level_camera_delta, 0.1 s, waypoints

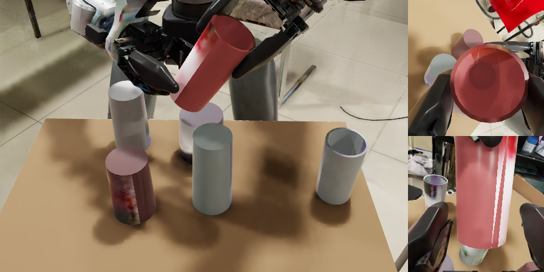R -18 287 434, 75 13 -65, -61 -25 -75, 64. L 22 235 422, -74 62 -26, -62 -47 63, 56. Camera 374, 0 66 76, 100 1 0

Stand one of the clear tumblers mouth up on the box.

R499502500502501500501 L500497498498500500460
